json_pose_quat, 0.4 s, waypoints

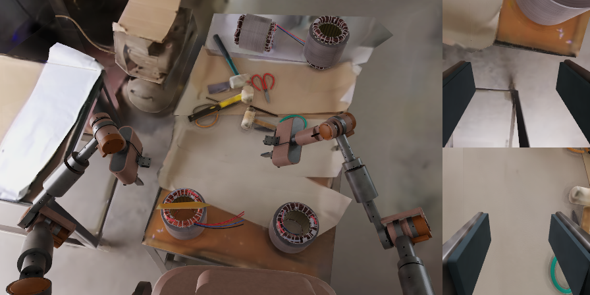R 580 -84 175, 21 46 -86, 98 -11 18, 41. L 443 308 210, -4 -19 -98, -100 0 5, 56. Camera -12 50 1329, 45 1 -89, 7 -100 2
{"right": {"position": [0.580, -0.084, 0.175], "rotation": [0.100, -0.705, -0.658, -0.244], "gripper": 0.041}, "left": {"position": [0.443, 0.308, 0.210], "rotation": [0.084, 0.706, -0.702, 0.052], "gripper": 0.056}}

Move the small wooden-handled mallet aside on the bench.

{"right": {"position": [0.675, -0.201, 0.109], "rotation": [0.074, -0.701, -0.653, -0.276], "gripper": 0.040}, "left": {"position": [0.443, 0.309, 0.210]}}
